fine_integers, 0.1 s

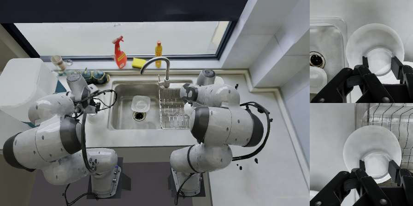R 396 -332 336, -2 0 -100, -1 100 0, 46. L 348 346 352, -8 2 -100, 3 100 2, 45. Camera -147 -45 1421, 46 -1 -89, -2 -100 1
39604,-33224,33642,190,-31174,-66,4556,34776,34560,35168,-387,-30587,-248,4472

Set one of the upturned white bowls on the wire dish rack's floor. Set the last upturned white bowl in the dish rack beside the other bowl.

38373,-29353,33483,22,-31430,68,543,35227,30019,35004,88,-30678,34,425
